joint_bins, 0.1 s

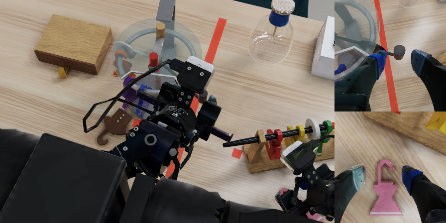R joints 17 57 -59 70 34 26 -11, 235 -227 28, 27 36 -89, 80 -60 0, 44. L joints 0 0 44 99 7 32 43, 304 -22 166, 81 -15 -57, -19 -98 -1, 33. Camera -49 -77 800, 43 14 -89, 31 -95 0

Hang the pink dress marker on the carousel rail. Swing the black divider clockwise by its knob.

128 126 127 125 126 128 130 122 128 128 127 125 126 128 125 94
